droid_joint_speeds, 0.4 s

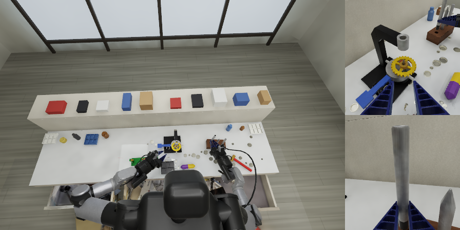R joints 3 -35 9 -86 15 -18 -39, 463 -305 111, 95 28 -12, 28 -96 -8, 15. L joints -25 72 -58 -129 -21 19 16, 361 65 187, 61 -70 -38, -76 -65 0, 30. Camera 31 19 1317, 49 -2 -87, -5 -100 0

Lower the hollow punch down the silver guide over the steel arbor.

[-0.16, -0.35, 0.27, 0.19, -0.31, -0.32, 0.63, 1.00, 0.00, 0.00, 0.00, 0.00, 0.00, 0.00, 0.00, 0.71]
